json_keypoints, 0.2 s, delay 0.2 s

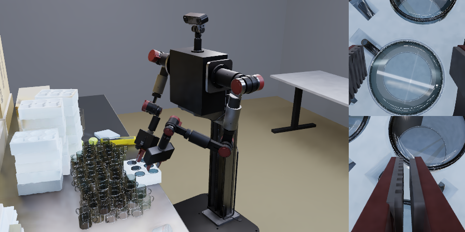R 365 -98 73, 51 5 -86, 9 -100 -1, 4. L 348 32 81, 2 -50 -86, -100 -2 -1, 52. Base. Camera 1164 1460 964, -52 -78 -34, -83 55 0
{"right": {"points": [303.8, -104.4, 176.3, 363.8, -86.5, 73.3, 365.8, -110.0, 73.1]}, "left": {"points": [345.5, 92.5, 184.9, 312.3, 31.3, 80.8, 384.2, 33.0, 81.7]}, "base": [0.0, 0.0, 0.000]}

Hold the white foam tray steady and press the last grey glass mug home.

{"right": {"points": [303.9, -104.3, 176.2, 363.7, -87.1, 73.1, 365.7, -109.6, 72.9]}, "left": {"points": [345.7, 92.5, 184.8, 331.8, 31.7, 80.9, 364.9, 32.5, 81.3]}}
